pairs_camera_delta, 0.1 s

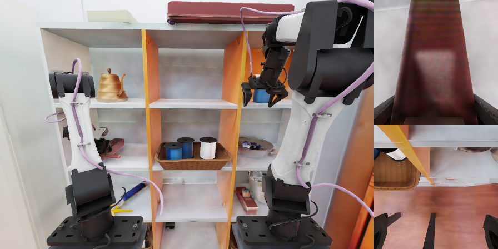R 268 -78 578, -4 74 67, 100 3 2, 90. L -433 130 802, 10 41 91, 99 4 -13, 64. Camera 676, 1 -97 -24

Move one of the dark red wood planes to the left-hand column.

R: position x=+0 y=+0 z=+0 | L: position x=+4 y=+32 z=+2 rotation rx=-4.1 ry=-0.6 rz=-3.6 grip=-40
